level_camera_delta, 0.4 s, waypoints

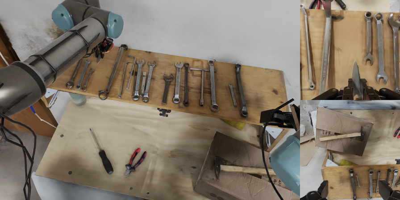R 333 531 316, 8 89 44, -98 -2 21, 87. L -216 743 796, 0 100 0, -99 -1 16, 17. Camera 1085, 0 80 60, 100 0 0

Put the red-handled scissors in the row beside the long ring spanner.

L502534502500500500483
